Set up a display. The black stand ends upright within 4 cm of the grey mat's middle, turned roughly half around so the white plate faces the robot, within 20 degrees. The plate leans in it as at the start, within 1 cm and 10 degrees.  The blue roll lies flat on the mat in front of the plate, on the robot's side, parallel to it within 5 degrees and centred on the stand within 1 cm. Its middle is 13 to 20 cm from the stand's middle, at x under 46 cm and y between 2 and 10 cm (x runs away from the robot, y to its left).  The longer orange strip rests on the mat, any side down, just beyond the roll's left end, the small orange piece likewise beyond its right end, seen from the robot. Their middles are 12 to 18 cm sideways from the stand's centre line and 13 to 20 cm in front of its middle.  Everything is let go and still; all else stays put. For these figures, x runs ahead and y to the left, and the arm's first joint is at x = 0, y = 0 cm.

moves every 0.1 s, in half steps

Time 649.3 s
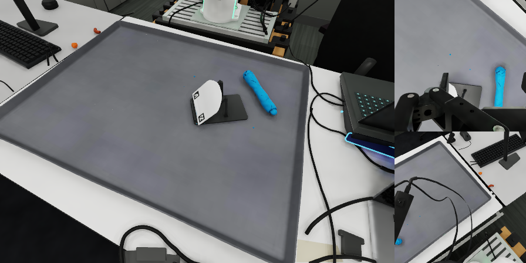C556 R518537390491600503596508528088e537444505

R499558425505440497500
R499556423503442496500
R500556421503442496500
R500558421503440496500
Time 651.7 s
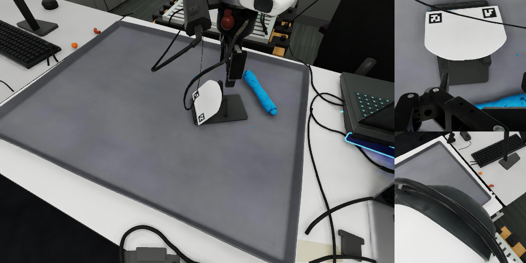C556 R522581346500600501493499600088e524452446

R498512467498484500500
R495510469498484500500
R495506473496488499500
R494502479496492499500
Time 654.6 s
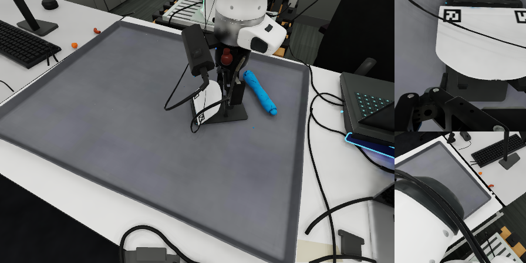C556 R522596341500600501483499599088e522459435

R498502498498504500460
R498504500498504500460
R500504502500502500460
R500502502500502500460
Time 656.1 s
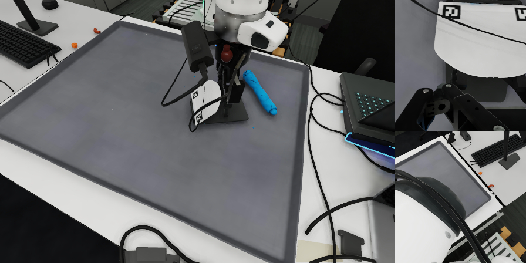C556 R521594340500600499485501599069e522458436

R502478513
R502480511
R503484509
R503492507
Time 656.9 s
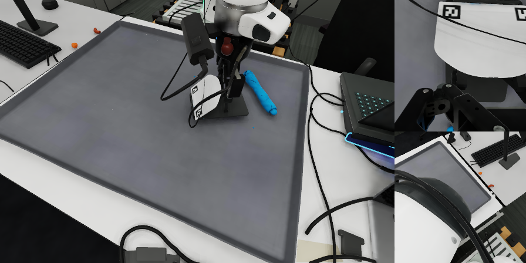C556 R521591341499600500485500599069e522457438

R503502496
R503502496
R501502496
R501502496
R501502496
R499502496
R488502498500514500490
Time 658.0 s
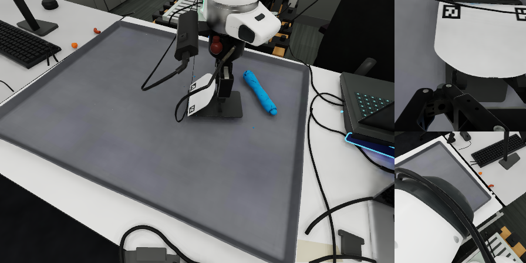C556 R518591342501600500504500600069e521457438

R459500501500558502490
R460500499500558502490
R462498499500558502490
R462498499500558502490
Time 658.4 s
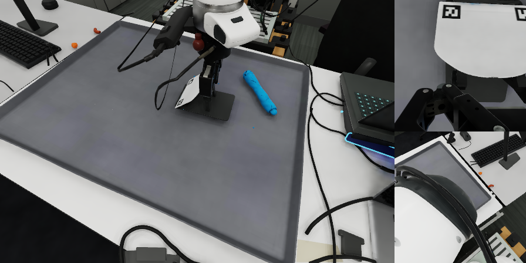C556 R512591343501600501532499595069e520457438

R462498499499558504490
R460496497499558504490
R462496497499558504490
R462496495499558504490
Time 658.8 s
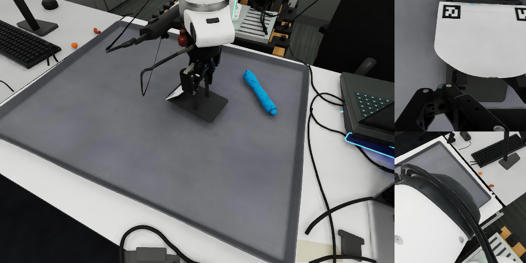C556 R506591344501600501557498582069e520457439

R462496495499558504490
R462496495499558504490
R462496495499558504490
R462498495499558504490
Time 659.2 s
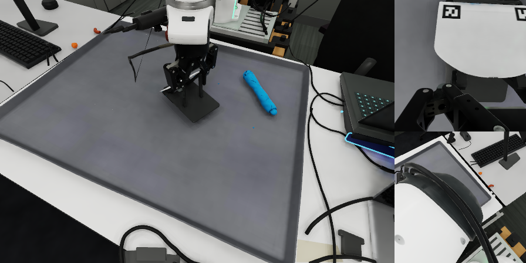C556 R500591344501600501578498563069e519457439

R462498495499560504490
R462498495499560504490
R463498494499558504490
R463498494499558504490
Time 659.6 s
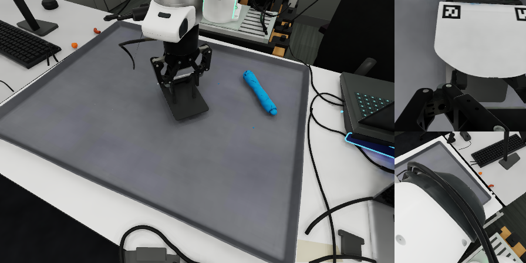C556 R494590345501600500592499538069e519457439

R463500494500558502490
R461502493500558502490
R461502493501558504490
R459504493501558504490
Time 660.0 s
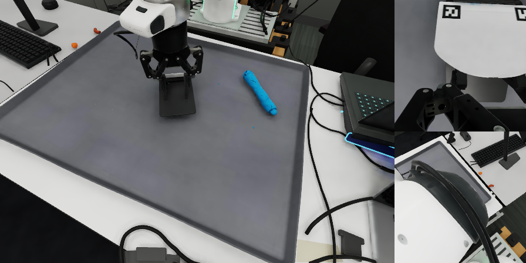C556 R488590346502600499599498511069e518457439

R461504493501558504490
R461506493502558502490
R463508494504556503490
R471508491504542503490
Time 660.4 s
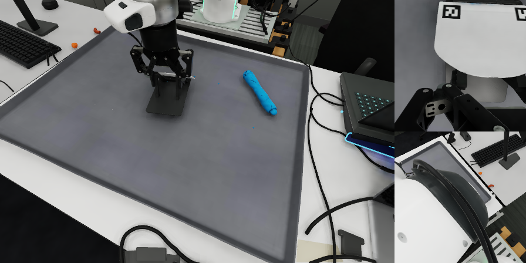C556 R483590346502600499599498484069e517457438

R479516490503530505490
R487520492503520505490
R491524492503516505490
R490524490501514504490
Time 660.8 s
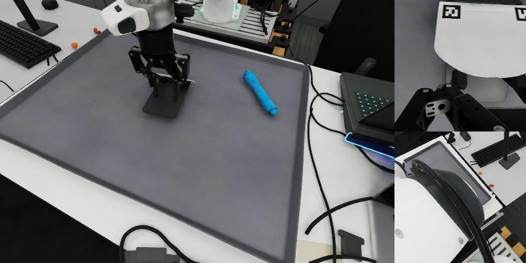C556 R482592347502600500597498474068e517458437

R488524488501514504490
R486524487499512504490
R486518485499510504490
R486512485499508506490
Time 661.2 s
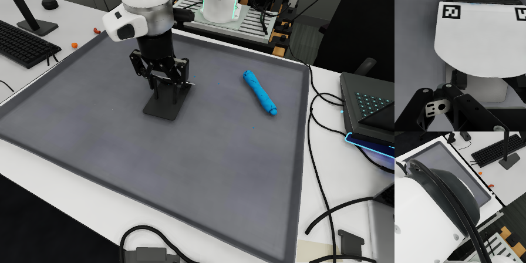C556 R481594347503600501595497470068e517459435

R488508486499506506490
R488506486499504506490
R488506486499504506490
R490506486499504506490
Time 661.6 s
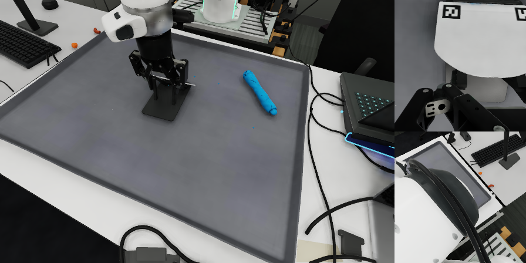C556 R481595346502600500595498469068e517460435

R492506488499502506490
R495506491
R497504495
R496500499
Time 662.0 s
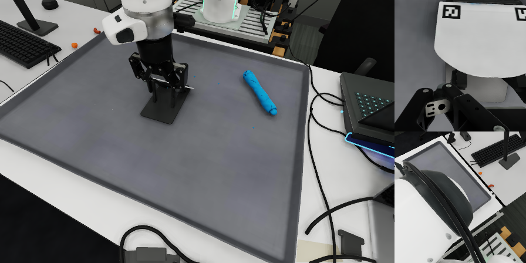C556 R480596345501600500595499468068e518461434

R496498501
R495498503
R497498504
R499498504
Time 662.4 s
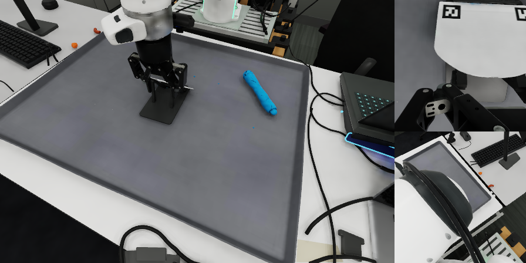C556 R480595345500600500595500468068e518461433

hold
hold
hold
hold
hold
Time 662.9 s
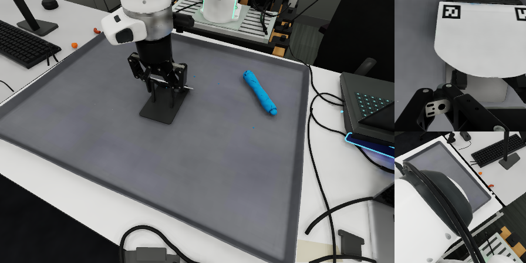C556 R480595345500600500595500469068e518461433

R502498502500502500520
R502498502500500500520
R502498502500500498520
R502498502500500498513
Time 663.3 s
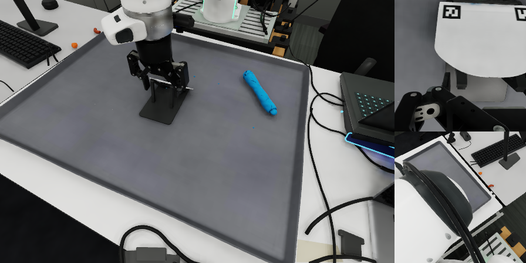C556 R480595345500600500595500469086e518461434

R502472502
R502446502
R509422506
R518408511502496498500
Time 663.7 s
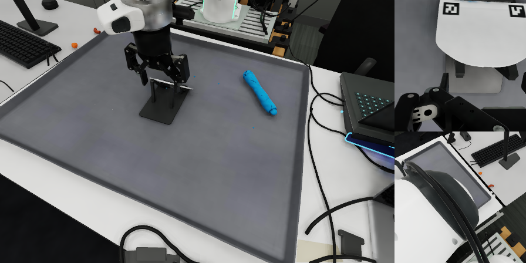C556 R480589344500600499595500469088e518458436

R541420519502490498500
R565440525502484498500
R588474533504480499500
R601498538504476499500
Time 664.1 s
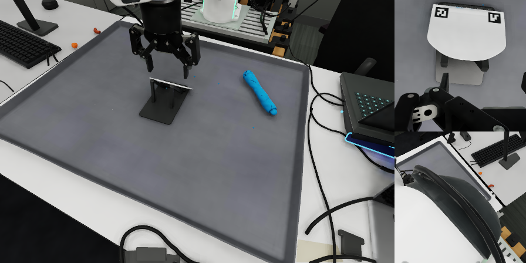C556 R488580345499600498597500476088e520454443

R603514540504476499500
R599518537502476498500
R594518532500474500500
R590518530500474500500
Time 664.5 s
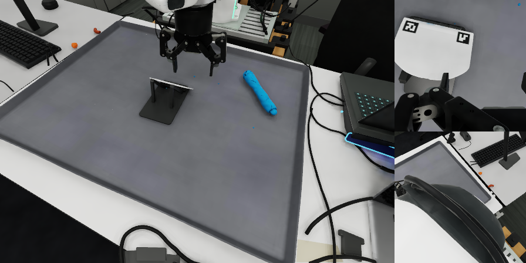C556 R503583349500600501599500487088e524452446

R591518528498472500479
R591518528498472500479
R591518528498472500483
R588516529498472500493
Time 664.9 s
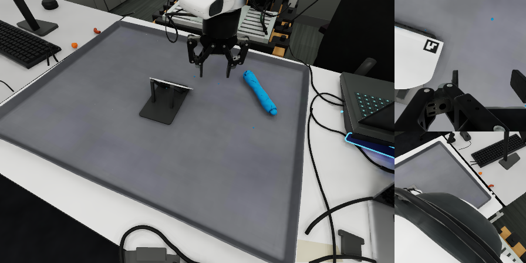C556 R517586352500600501600500499067e527451448

R589516528498470500500
R587516527498470500500
R587516527498470500500
R585516525498470498500
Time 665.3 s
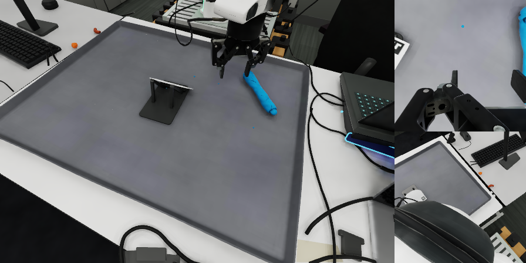C556 R530588356500600501599500512068e529450449

R559512520498478498500
R552510517498480500500
R546508516498482500500
R546508514498482500500
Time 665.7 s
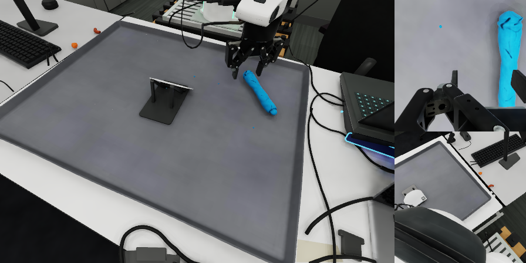C556 R539590358500600500598500520068e531450449

R540506513498484500500
R534506512500486500500
R527506511500486500500
R523506508500488498500
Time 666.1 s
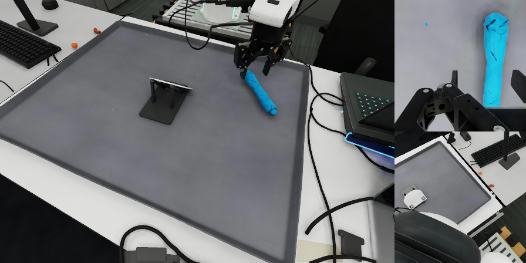C556 R544591359499600501597500525068e533450449

R521506508498490498500
R521506508498490498500
R521506508498490500500
R523506508500488500500
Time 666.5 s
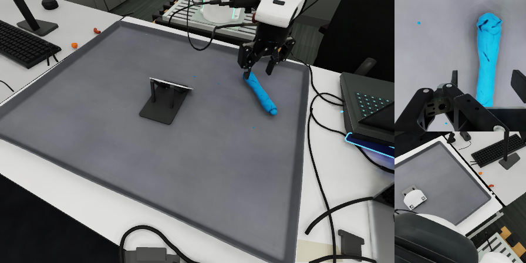C556 R547591360500600500596500528068e533450449

R517506505500490500500
R511506504500492498500
R506506503
R504506503
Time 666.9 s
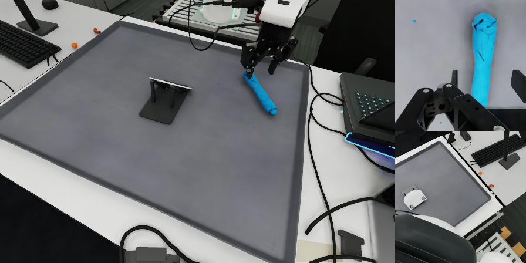C556 R548591360499600500596500529068e534450449

R504504503
R504504503
R504504501
R504504501
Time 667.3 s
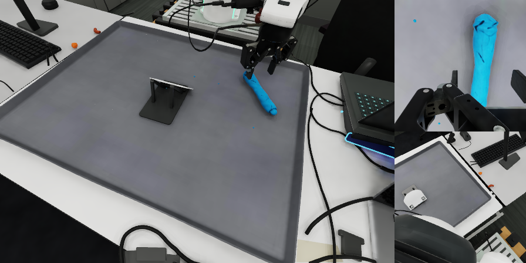C556 R548592361499600501595500531068e534450449

R504504499
R504502499
hold
hold
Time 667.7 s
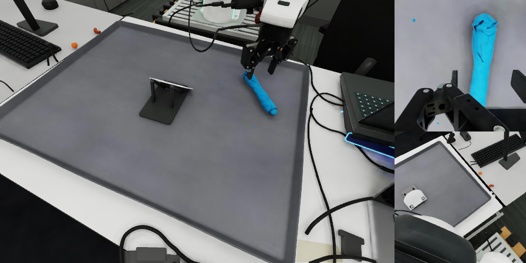C556 R549592361500600500595500532068e534450449

hold
hold
hold
R507518485500502500500
R515534472500504500500
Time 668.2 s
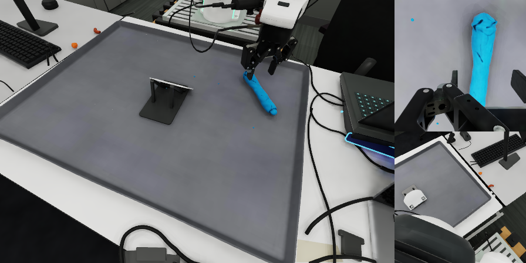C556 R549593361500600500595499532068e534451448

R515550472
R513558474
R507556481
R505546485
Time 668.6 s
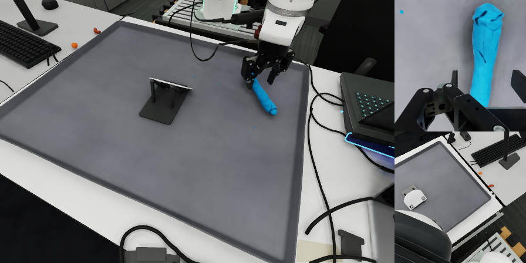C556 R550600359501600500595499532068e535454442

R504530487
R504516489
R504506489500506502500
R502502490498506502500
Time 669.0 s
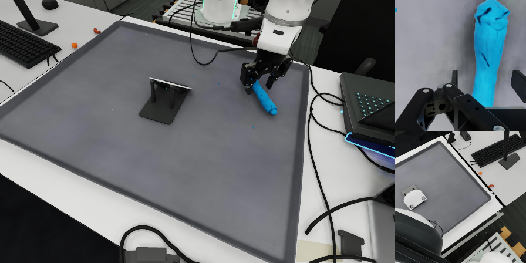C556 R550604358501600501595499532068e535456439

R502500490498506502460
R501500492500506502460
R501500494500504502460
R501500496500504502460
